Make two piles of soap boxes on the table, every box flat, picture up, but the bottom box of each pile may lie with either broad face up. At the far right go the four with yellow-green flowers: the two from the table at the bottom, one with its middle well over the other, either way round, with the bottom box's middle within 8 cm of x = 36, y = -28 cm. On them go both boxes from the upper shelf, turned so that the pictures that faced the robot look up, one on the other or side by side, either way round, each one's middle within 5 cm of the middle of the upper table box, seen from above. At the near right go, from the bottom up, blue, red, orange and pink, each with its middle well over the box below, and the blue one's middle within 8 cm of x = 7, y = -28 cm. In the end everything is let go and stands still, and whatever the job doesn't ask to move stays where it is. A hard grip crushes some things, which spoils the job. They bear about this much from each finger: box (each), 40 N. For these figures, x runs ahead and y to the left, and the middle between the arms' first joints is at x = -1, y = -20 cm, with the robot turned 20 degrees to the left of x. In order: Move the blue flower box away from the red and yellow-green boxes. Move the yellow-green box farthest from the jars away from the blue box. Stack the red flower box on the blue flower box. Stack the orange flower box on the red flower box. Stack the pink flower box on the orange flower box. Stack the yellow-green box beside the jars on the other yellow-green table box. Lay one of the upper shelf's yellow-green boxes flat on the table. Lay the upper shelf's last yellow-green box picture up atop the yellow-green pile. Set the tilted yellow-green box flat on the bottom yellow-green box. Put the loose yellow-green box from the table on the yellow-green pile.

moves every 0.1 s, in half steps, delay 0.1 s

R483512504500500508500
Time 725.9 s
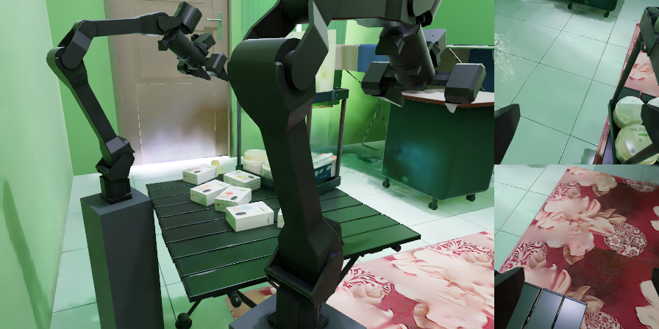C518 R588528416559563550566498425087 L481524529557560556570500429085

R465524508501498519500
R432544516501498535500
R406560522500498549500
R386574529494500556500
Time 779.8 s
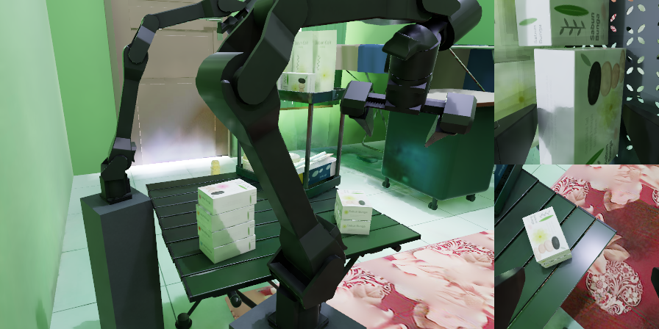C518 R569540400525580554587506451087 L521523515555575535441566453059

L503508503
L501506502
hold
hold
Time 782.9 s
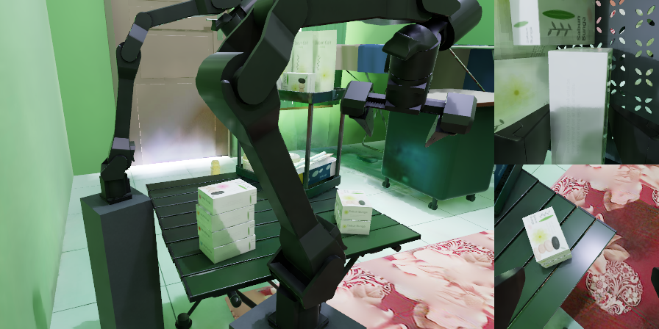C518 R569540400525580554587506451087 L517523512554576535441565452036

L481474485503500495504
L478470482503500495500
L480472483503500495504
L483472485506500493500
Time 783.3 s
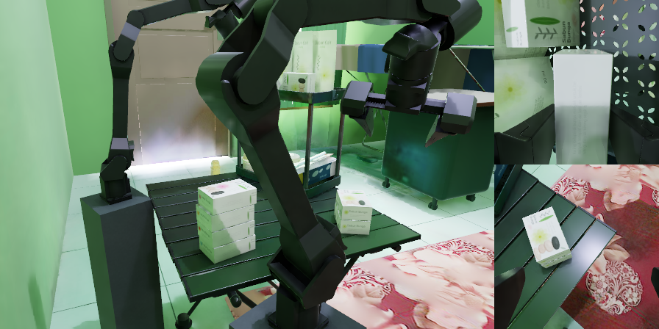C518 R569540400525580554587506451087 L514520509555575536441566453032

L489482493503500495500
L496488499501500496504
L500494502
L500494500
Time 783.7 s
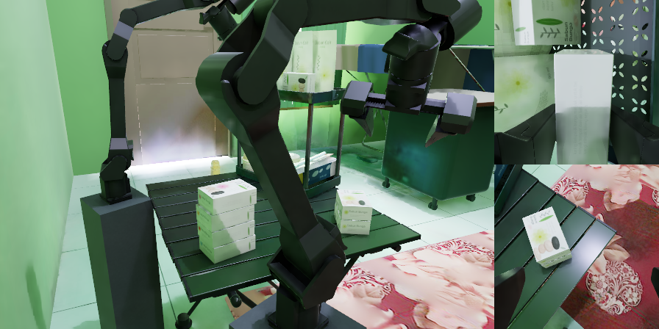C518 R569540400525580554587506451087 L512517508557573537443568454031

L500494498
L500494500
L500496502
hold
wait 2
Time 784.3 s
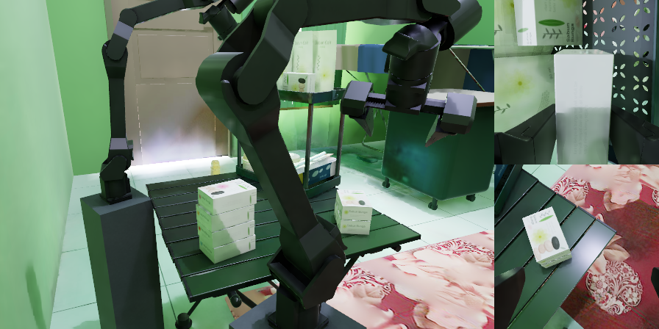C518 R569540400525580554587506451087 L512517507557573537443568454031

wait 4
L496490484496498499500
L492478473493496496500
L486456441483492487500
L479442419475488484500
L479436394464484479500
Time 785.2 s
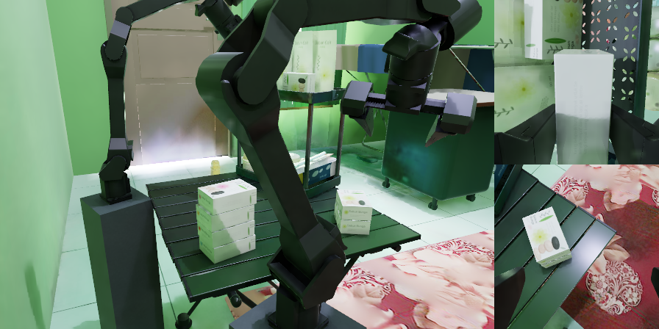C518 R569540400525580554587506451087 L510511499560573533448567447031

L483440386456482477500
L501464379445474472500
L516486376436468468500
L538522390428462468500
